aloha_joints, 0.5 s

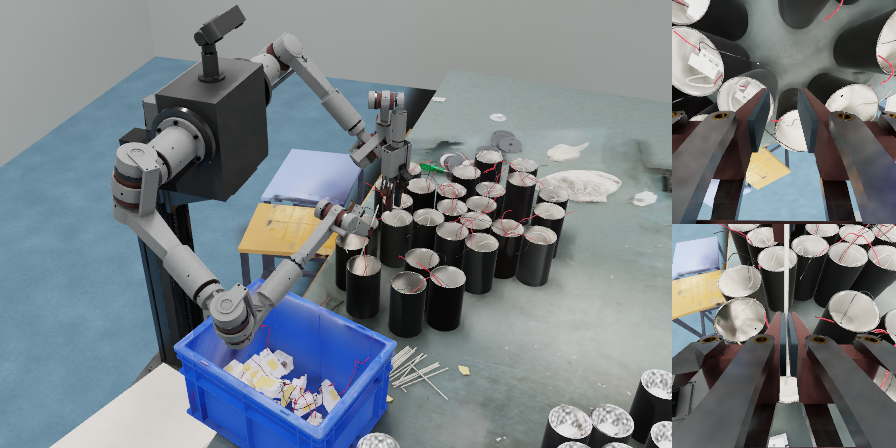R joints 165 -63 -156 -104 88 62 -10, 415 16 252, 12 74 -67, 99 -16 0, 2. L joints -133 -88 139 -113 -47 132 -48, 441 182 251, -1 -1 -100, -45 -89 1, 26. Camera 863 -1477 1347, -28 78 -56, 94 34 0
[-2.321, -1.535, 2.424, -1.969, -0.820, 2.312, -0.845, 0.33, 2.876, -1.093, -2.726, -1.809, 1.536, 1.076, -0.172, 0.03]

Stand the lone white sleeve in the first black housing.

[-2.321, -1.535, 2.424, -1.969, -0.820, 2.312, -0.845, 0.34, 2.750, -1.079, -2.847, -1.747, 1.464, 0.914, -0.293, 0.00]
